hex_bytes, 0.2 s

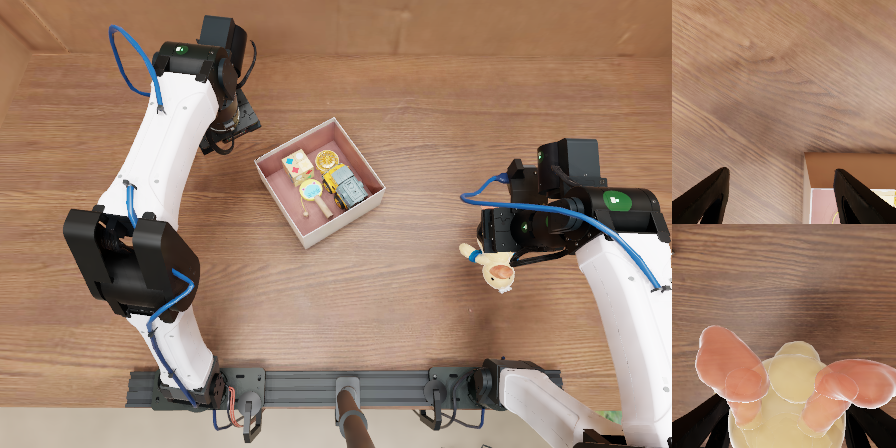R 284 621 189, -5 98 20, 100 4 4, 61. L -191 630 378, -18 96 22, 84 3 54, 61. Camera 791, 2 95 31, 100 -2 0

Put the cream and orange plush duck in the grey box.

8896977F880F8167F07A28B46C67F27F57FF80E581
